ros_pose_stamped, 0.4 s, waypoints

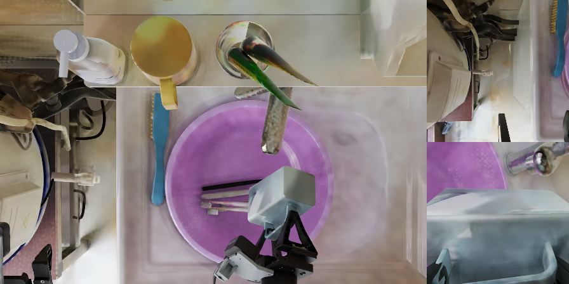R 286 -96 129, 85 -8 -53, 44 -47 77, 71. L 278 294 315, 48 -1 -88, 0 -100 1, 98. Camera 439 0 1137, -1 2 -100, -1 -100 -2
right_pose: {position: {x: 0.2858, y: -0.0960, z: 0.1292}, orientation: {x: 0.760, y: 0.433, z: 0.398, w: 0.278}}
right_gripper: {position: 0.0709}
left_pose: {position: {x: 0.2783, y: 0.2944, z: 0.3152}, orientation: {x: 0.969, y: -0.001, z: 0.247, w: 0.005}}
left_gripper: {position: 0.0980}

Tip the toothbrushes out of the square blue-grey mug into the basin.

right_pose: {position: {x: 0.2795, y: -0.0907, z: 0.1665}, orientation: {x: 0.699, y: 0.494, z: 0.389, w: 0.341}}
right_gripper: {position: 0.0603}
left_pose: {position: {x: 0.2784, y: 0.2944, z: 0.3154}, orientation: {x: 0.969, y: -0.001, z: 0.247, w: 0.005}}
left_gripper: {position: 0.0981}
